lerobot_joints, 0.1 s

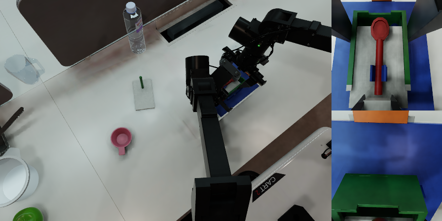R joints 20 119 107 -72 -12 107, 386 -117 99, -1 23 -97, -100 -7 0, 66. L joints -33 119 102 -44 29 47, 380 -38 116, 4 -64 -77, -100 -7 0, 24. Camera 206 291 772, 30 -21 -93, -57 -82 0
{"right_j1.pos": 20.4, "right_j2.pos": 118.7, "right_j3.pos": 107.4, "right_j4.pos": -72.1, "right_j5.pos": -12.1, "right_j6.pos": 107.3, "right_grip.pos": 74, "left_j1.pos": -32.8, "left_j2.pos": 118.8, "left_j3.pos": 102.0, "left_j4.pos": -44.3, "left_j5.pos": 29.3, "left_j6.pos": 47.2, "left_grip.pos": 27}

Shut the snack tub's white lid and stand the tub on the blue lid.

{"right_j1.pos": 20.6, "right_j2.pos": 119.2, "right_j3.pos": 107.7, "right_j4.pos": -72.0, "right_j5.pos": -11.7, "right_j6.pos": 107.2, "right_grip.pos": 59, "left_j1.pos": -34.2, "left_j2.pos": 120.4, "left_j3.pos": 104.5, "left_j4.pos": -44.3, "left_j5.pos": 28.5, "left_j6.pos": 45.8, "left_grip.pos": 11}
